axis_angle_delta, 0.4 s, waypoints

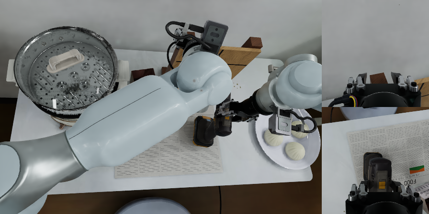R 491 -141 225, 6 12 -99, 20 97 13, 55. L 710 -17 354, 79 -20 -57, -24 -97 1, 60. Camera 304 196 864, 33 -20 -92, -7 -98 18

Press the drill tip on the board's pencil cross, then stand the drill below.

right position: 1.0 1.3 0.8; rotation: 0.11 -0.17 0.98 6.5; gripper: 1.5
left position: 0.9 0.3 -2.3; rotation: 0.89 0.28 0.36 0.8; gripper: 5.9
